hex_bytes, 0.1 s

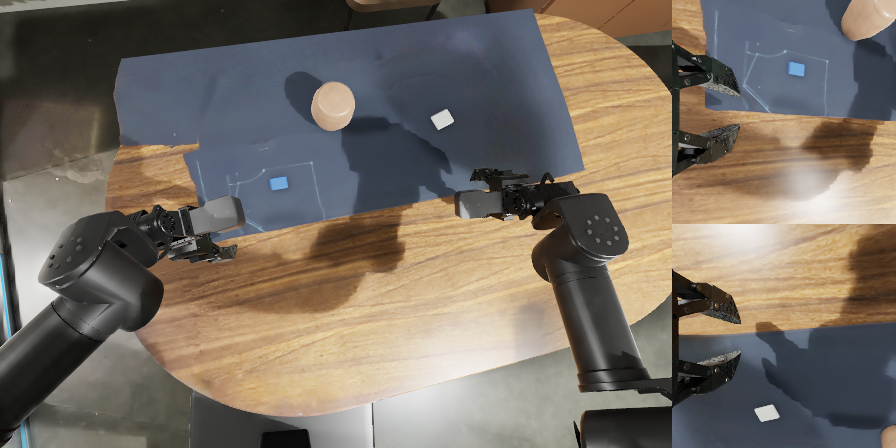R 426 798 208, 1 96 29, -14 -29 95, 43. L -107 795 100, 37 92 12, 27 1 -96, 43. Camera 849, 13 98 16, 99 -14 0

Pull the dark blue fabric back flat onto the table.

7FD8018118107E27CC8C27FD7F78197E97D98228C3
